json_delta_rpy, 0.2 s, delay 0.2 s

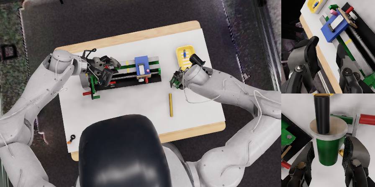R 372 -285 66, 22 15 -96, -75 -60 -27, 45. L 453 -7 213, -9 -84 -53, -63 46 -62, 24. Camera 155 -49 1361, 14 -3 -99, -20 -98 0

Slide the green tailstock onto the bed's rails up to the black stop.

{"right": {"position": {"x": -0.5, "y": -0.3, "z": 0.1}, "grip": 0.38}}
